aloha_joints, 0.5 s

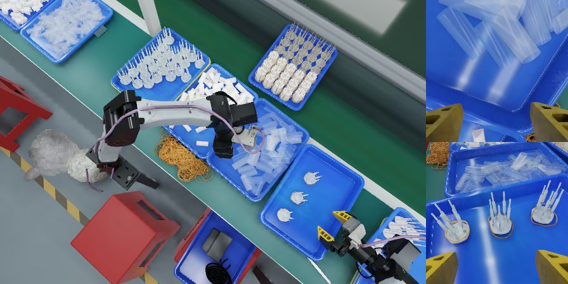R joints -8 91 49 -38 -64 -79, 289 -288 122, 19 88 -43, 98 -22 -1, 62. L joints -40 118 95 -60 14 19, 298 102 81, -7 -26 -96, -86 -48 19, 55. Camera 92 3 947, 21 16 -96, 62 -78 0
[-0.695, 2.063, 1.654, -1.045, 0.241, 0.335, 0.58, -0.131, 1.594, 0.854, -0.664, -1.124, -1.373, 0.66]

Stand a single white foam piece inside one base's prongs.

[-0.632, 1.997, 1.537, -1.177, 0.182, 0.398, 0.58, -0.130, 1.594, 0.855, -0.664, -1.125, -1.373, 0.66]
